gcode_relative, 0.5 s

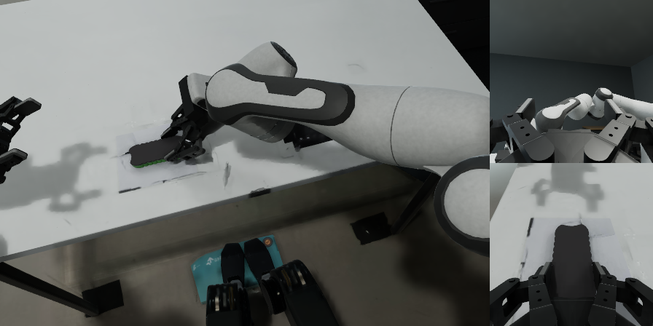R 723 131 27, 1 75 -66, 100 -1 0, 48. L 624 318 287, -16 -85 50, -98 19 0, 85. Camera 209 86 769, 50 -12 -86, -24 -97 0

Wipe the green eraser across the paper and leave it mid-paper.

T1 G91 G1 X0.7 Y0.2 Z0.0 A0.0 B0.0 C0.0 S9.0
T2 G91 G1 X0.4 Y0.1 Z0.1 A-0.1 B-0.1 C-0.1 S85.0
